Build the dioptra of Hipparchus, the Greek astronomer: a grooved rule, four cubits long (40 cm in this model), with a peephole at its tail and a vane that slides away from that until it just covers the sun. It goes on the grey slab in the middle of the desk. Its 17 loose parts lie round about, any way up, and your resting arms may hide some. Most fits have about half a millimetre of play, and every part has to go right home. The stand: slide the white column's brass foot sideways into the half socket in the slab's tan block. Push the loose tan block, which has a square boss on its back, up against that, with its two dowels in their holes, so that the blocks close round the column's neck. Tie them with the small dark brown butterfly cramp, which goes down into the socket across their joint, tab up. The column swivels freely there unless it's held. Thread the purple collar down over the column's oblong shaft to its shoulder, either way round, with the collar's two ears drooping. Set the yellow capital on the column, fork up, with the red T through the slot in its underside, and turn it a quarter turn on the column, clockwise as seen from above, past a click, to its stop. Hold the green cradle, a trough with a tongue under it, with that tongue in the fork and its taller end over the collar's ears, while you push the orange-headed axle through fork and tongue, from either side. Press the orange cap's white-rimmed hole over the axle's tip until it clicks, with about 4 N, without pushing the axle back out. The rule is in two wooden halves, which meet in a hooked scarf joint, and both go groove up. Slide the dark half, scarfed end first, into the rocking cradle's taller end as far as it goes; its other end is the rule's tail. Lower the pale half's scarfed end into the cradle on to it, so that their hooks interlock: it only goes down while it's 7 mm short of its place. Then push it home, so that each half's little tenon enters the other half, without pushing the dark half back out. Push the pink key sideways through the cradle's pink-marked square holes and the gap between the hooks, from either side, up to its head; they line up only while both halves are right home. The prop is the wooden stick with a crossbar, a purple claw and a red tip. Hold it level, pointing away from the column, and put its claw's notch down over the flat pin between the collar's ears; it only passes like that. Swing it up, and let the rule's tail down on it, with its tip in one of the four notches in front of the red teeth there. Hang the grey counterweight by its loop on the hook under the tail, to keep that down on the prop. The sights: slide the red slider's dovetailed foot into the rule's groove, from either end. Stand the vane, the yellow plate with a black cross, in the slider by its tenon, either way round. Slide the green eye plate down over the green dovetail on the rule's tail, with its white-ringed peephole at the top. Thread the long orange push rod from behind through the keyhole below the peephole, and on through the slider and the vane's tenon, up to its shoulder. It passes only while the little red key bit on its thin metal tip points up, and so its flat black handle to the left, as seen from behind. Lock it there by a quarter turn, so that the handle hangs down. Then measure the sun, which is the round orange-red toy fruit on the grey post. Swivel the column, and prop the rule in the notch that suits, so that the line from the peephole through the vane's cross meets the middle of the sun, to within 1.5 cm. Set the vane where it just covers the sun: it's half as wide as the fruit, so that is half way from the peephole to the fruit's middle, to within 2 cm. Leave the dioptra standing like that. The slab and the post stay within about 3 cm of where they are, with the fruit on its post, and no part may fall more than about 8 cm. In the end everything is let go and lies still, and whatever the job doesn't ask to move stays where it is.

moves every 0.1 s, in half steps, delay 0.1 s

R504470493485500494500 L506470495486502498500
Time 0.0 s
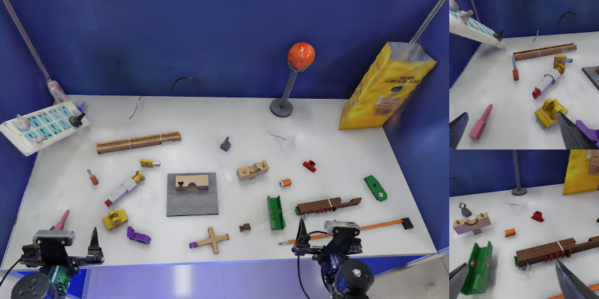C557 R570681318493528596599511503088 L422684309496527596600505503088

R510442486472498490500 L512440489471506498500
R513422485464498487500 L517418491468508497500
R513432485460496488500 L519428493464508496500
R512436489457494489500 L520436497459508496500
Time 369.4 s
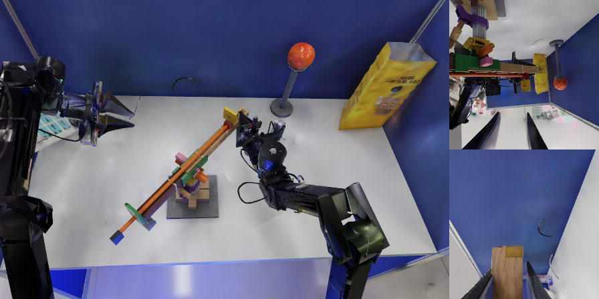C557 R521663388467498594500600502026 L455643362586550513488494599023

R509498498
R508498500
R506498500
R506498500
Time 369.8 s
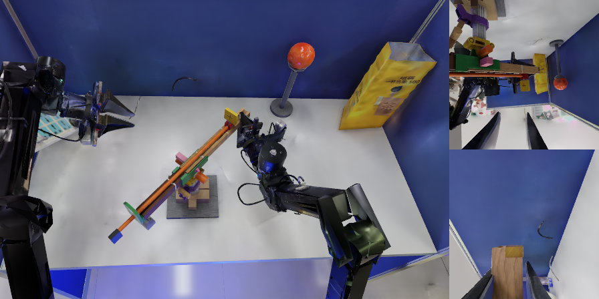C557 R521663388467498594500600502026 L455643362586550513488494599023

R506498500
R506500502
R504500501
R504500501
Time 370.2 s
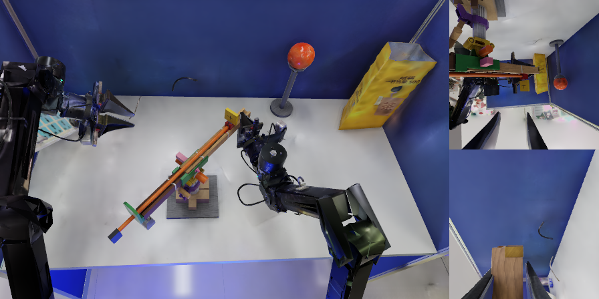C557 R522663387468497595499600503026 L455643362586550513488494599023

R504500501
hold
R504500499
R507498498500504500500
R505498497
R505498497498504499500
R503498497
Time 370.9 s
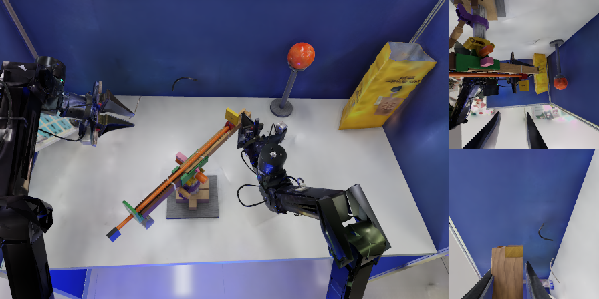C557 R522663387470497595500600503026 L455643362586550513488494599023

hold
hold
hold
R500500500499500502514
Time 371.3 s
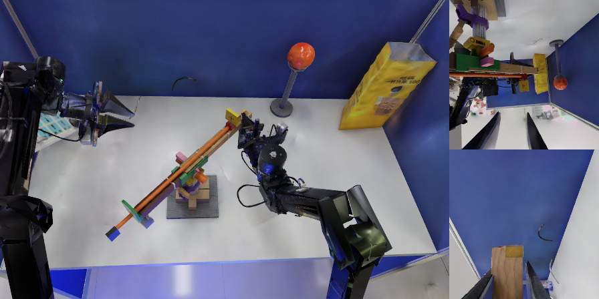C557 R523663387470498595500600503026 L455643362586550513488494599023

R500500500499500502505
hold
R494500498
R494500498
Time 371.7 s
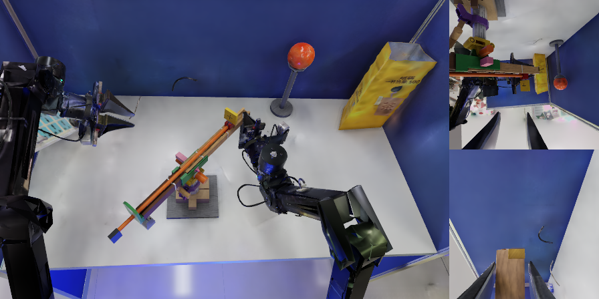C557 R524662387472497596500600503031 L455643362586550513488494599023

R496502499
hold
R498502499500498500531
R498502499500500500531
R498502499500500500519
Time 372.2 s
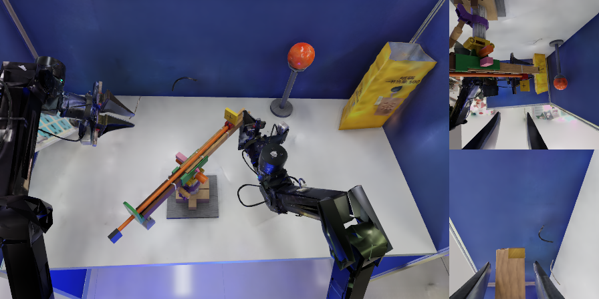C557 R523662387471497596499600502059 L455643362586550513488494599023

hold
hold
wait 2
R503502488
R507502477
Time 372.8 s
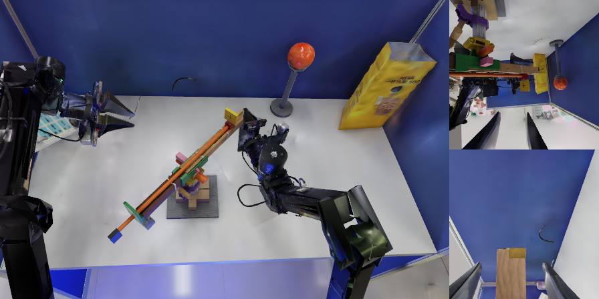C557 R523663386471498596499600502062 L455643362586550513488494599023

R515498450
R518492430
R523492423
R524492426
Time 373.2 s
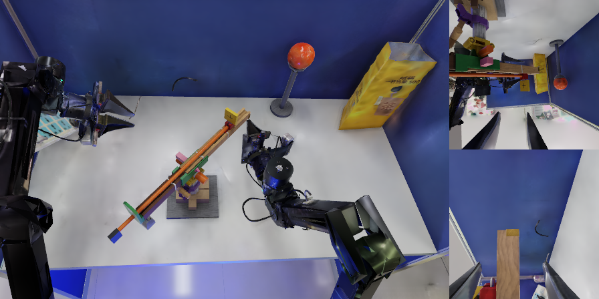C557 R526664374470498595500600501062 L455643362586550513488494599023

R517492457
R506492487
R502498501
hold
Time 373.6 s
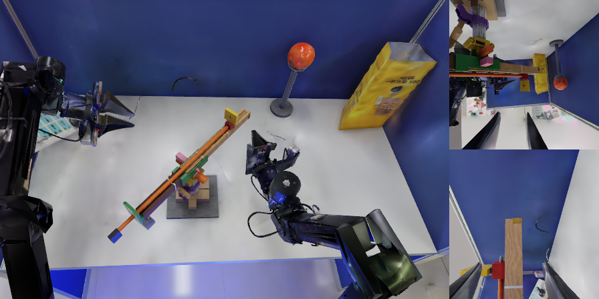C557 R528663369470497595499600503062 L455643362586550513488494599023

hold
hold
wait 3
R494498521500498500500
R486498540500496500500
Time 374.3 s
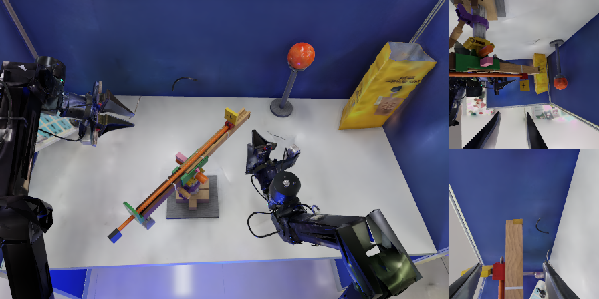C557 R528662370471497596499600503062 L455643362586550513488494599023

R481502549499494498500
R482508547497494497500
R481506544497494497500
R481506544498494499500
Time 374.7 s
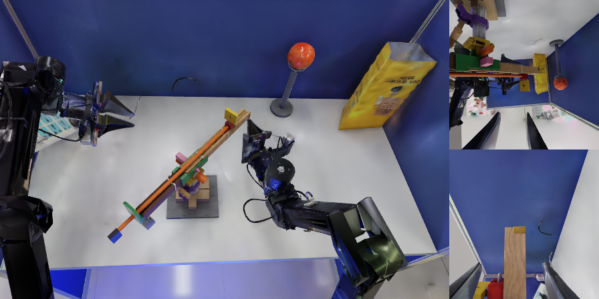C557 R525662379469496595499600503062 L455643362586550513488494599023

R484506541
R485506537498496499500
R490504528
R492504521
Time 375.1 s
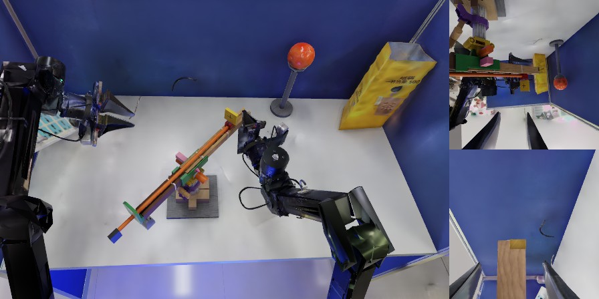C557 R522662386467496594499600504062 L455643362586550513488494599023

R497504512
R498504506
R499504502498498499460
R499504502498498499460
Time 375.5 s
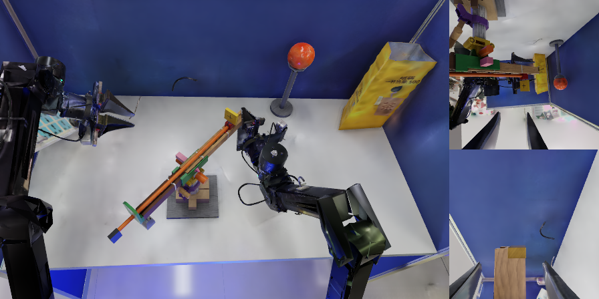C557 R522662388467496594499600504048 L455643362586550513488494599023

R499504502498498499472
R499504502498498499491
R499502502498498499494
R498500501498498499494
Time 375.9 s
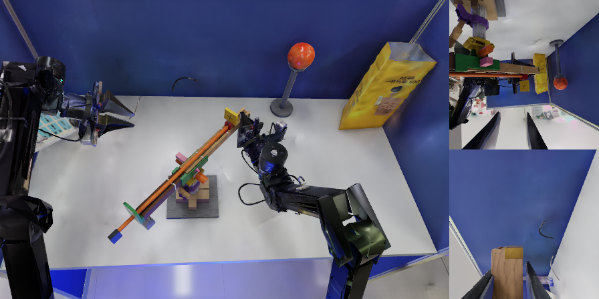C557 R521663388467497594499600503026 L455643362586550513488494599023

R498500499500498500494
R500500500500500500504
hold
R505500497
R507500496500504500500
R509498492500506500500
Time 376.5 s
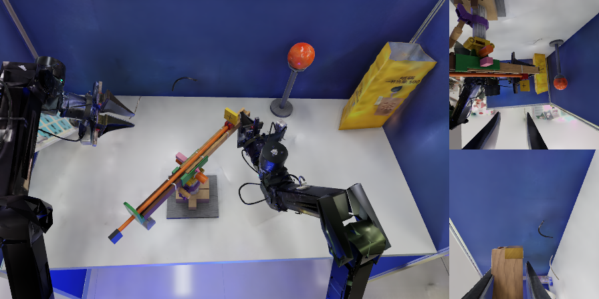C557 R522663388466498594499600502026 L455643362586550513488494599023

R509496490500508500500
R509496490500508500500
R507494492502506501500
R504494495
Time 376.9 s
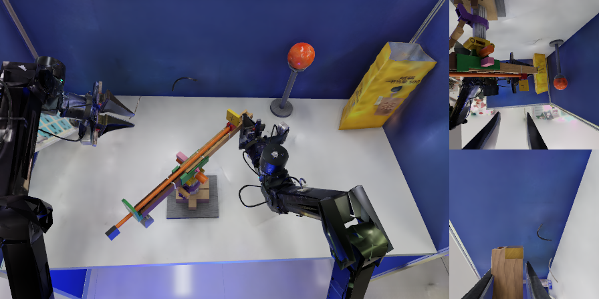C557 R524663386470498595500600502026 L455643362586550513488494599023

R501494496
R501496498
R501496498
R501496498
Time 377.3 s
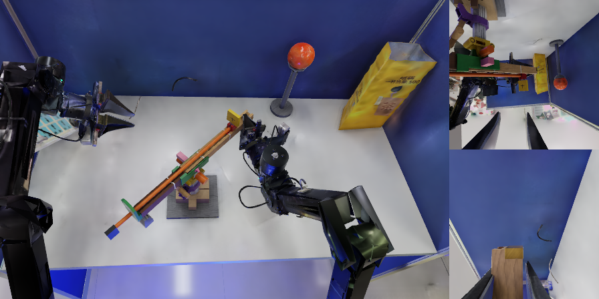C557 R524663386471498596500600502026 L455643362586550513488494599023

R501496498
hold
hold
hold
R500498500500500500514
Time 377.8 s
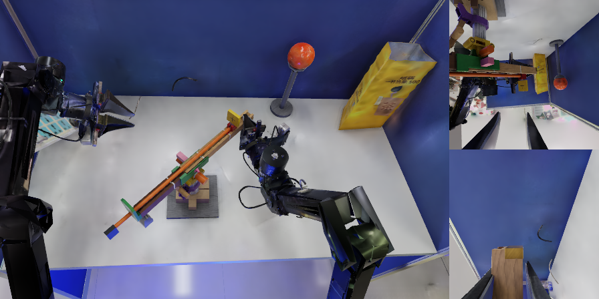C557 R524663386471498596500600502026 L455643362586550513488494599023

R500498500500500500505
hold
hold
hold
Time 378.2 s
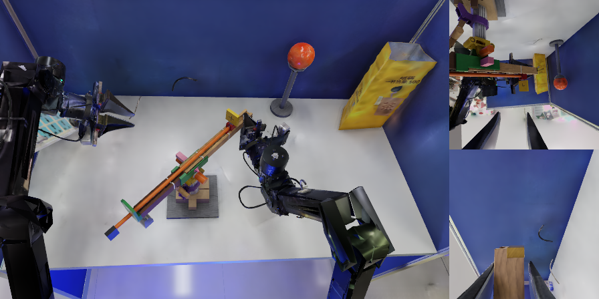C557 R524662386471497596500600503031 L455643362586550513488494599023

hold
hold
R500502500500500500525
R500502500500500500525
R500500500500500500514
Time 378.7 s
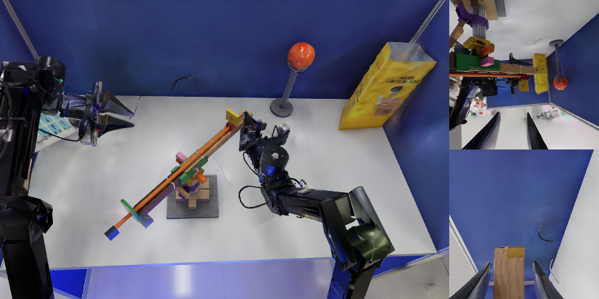C557 R524662386471497596500600503054 L455643362586550513488494599023

hold
hold
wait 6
R504502487
R508502473
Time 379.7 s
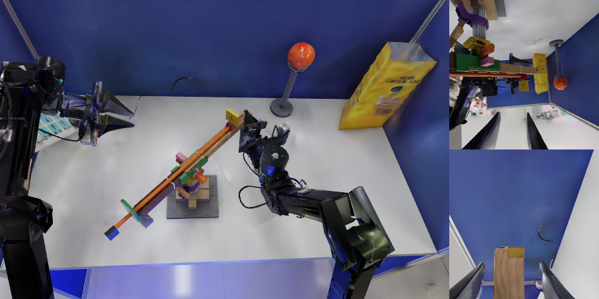C557 R524663385471498596500600502055 L455643362586550513488494599023

R516498446
R523494423
R526494414
R525494416
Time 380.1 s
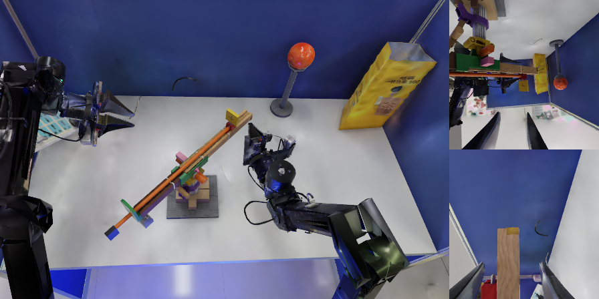C557 R528663372470498596500600502055 L455643362586550513488494599023

R519496435
R516496455
R509498478
R504498493
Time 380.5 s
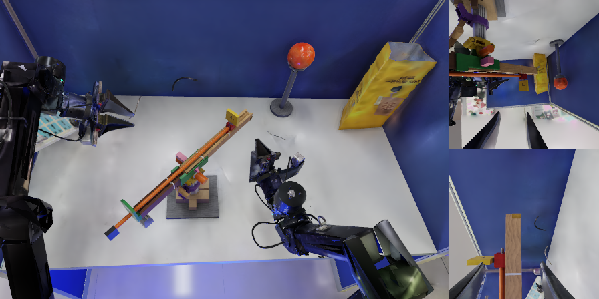C557 R531663362471497596499600503055 L455643362586550513488494599023

hold
hold
R500514506496498484509
R498530514495494467509
R494550521491484447513
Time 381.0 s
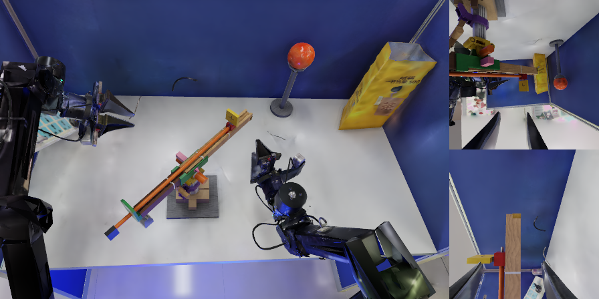C557 R531664363470500595507600502063 L455643362586550513488494599023

R491566522488478434509
R489574517488470428513
R486576513491466426509
R484574506494458429511
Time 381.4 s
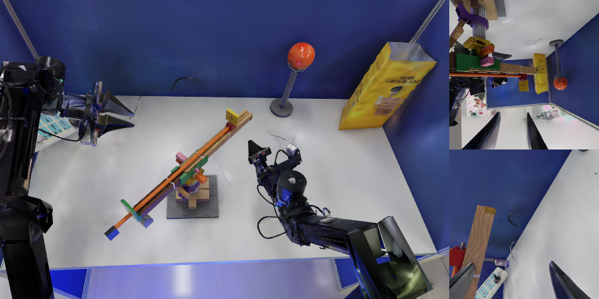C557 R529675367459520589546589502079 L455643362586550513488494599023

R485572500495456432507
R485568494496450436500
R484564489497446441500
R483560480499440446500
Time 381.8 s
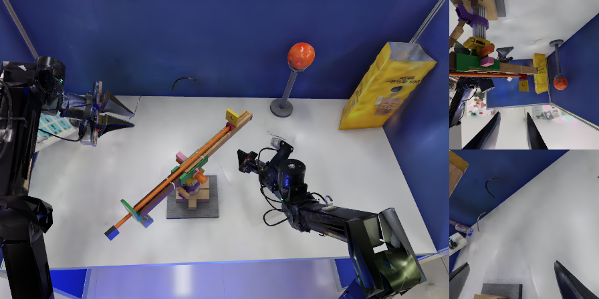C557 R526687367447540575574564519085 L455643362586550513488494599023

R485558475502438451500
R482550468506432458500
R479544465509430463500
R478534460513426470500
